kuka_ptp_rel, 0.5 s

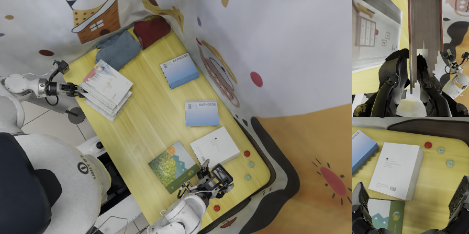R joints -89 -74 92 -127 -73 0 65, 454 -244 201, 80 13 -59, 16 -99 0, 120. L joints 153 -67 -117 -111 -27 -25 -42, 170 347 127, 80 -47 -37, 30 -21 93, 7. Camera 348 -95 1086, 9 13 -99, 84 -54 0

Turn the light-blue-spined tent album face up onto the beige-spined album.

L: PTP_REL {A1 -1.95, A2 0.20, A3 1.63, A4 2.35, A5 0.67, A6 -0.47, A7 -0.01}
L: GRIP(34.3)
